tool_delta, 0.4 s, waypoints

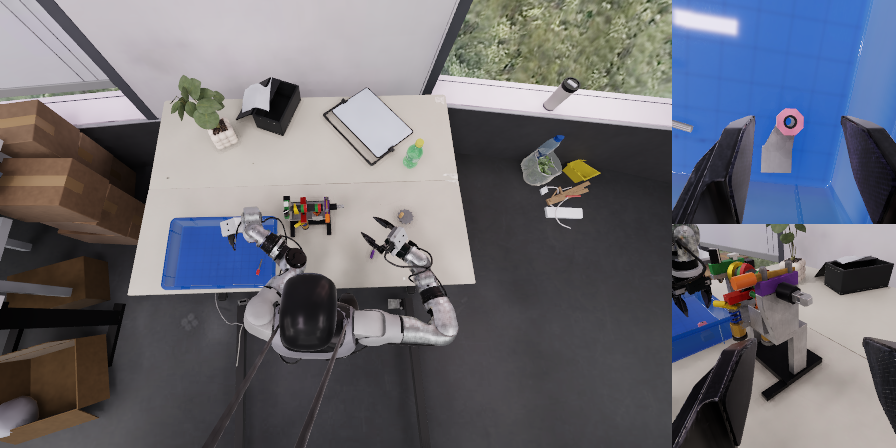R 116 858 260, -78 7 62, 63 2 78, 59. L -283 985 274, -25 97 -1, -20 -4 98, 48. Camera 1053, 1 95 30, 100 -1 0

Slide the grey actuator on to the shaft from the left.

R500500500500500500501 L481493495501498513499
